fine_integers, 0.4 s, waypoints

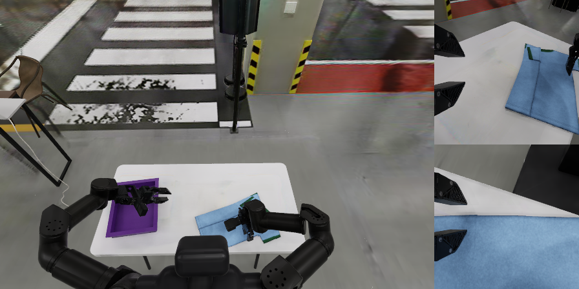R 318 -231 38, -16 -6 -99, 93 33 -17, 36. L 475 199 225, 30 -72 -63, -47 46 -75, 35. Camera -105 -48 1313, 65 -2 -76, -2 -100 0
31782,-23146,3842,-17475,-24836,2095,3555,47533,19929,22499,-8994,26392,-13230,3519

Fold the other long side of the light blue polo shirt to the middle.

31469,-23381,1747,-17647,-24637,2145,3644,47535,19928,22505,-8991,26411,-13224,3569
